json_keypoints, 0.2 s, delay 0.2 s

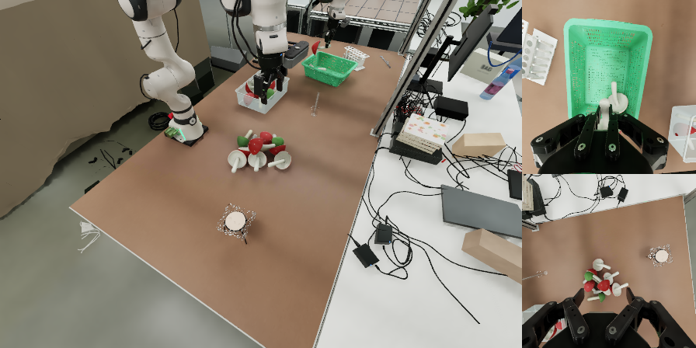R 566 -574 456, 5 2 -100, -15 -99 -3, 88. L 466 493 218, -4 -3 -100, -11 -99 3, 20. Camera 851 -1144 874, -31 51 -80, 87 48 -2
{"right": {"points": [560.2, -576.3, 576.2, 574.4, -520.9, 457.7, 558.4, -627.5, 455.0]}, "left": {"points": [470.4, 496.9, 338.0, 463.8, 473.7, 218.7, 468.2, 513.0, 217.4]}}

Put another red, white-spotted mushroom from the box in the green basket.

{"right": {"points": [560.2, -576.4, 576.2, 574.4, -521.0, 457.8, 558.4, -627.5, 455.0]}, "left": {"points": [504.3, 535.1, 289.6, 503.2, 524.9, 169.6, 505.7, 544.8, 169.6]}}
